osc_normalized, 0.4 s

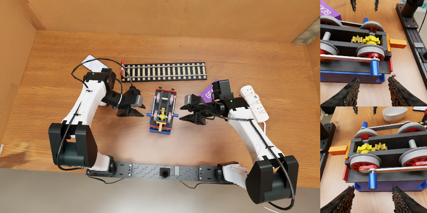R 240 -62 168, -2 83 -55, 98 -8 -15, 42. L 240 114 178, -18 -80 -57, -98 10 17, 32. Camera 28 31 901, 31 1 -95, 5 -100 1

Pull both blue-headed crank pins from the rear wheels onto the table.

[-0.004, 0.091, -0.071, -0.007, -0.004, -0.010, 0.37, -0.016, -0.068, -0.042, -0.019, -0.003, -0.009, 0.33]
